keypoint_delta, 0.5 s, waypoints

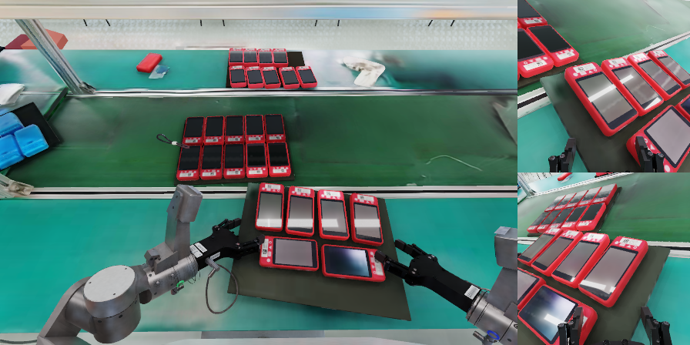R 281 486 124, -54 45 71, 84 36 41, 70. L -23 487 167, 72 45 54, 69 -36 -62, 70. Camera 565, 0 83 55, 100 0 0

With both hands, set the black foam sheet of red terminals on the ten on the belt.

R474494526490486491483488503 L497494514506484495513487501
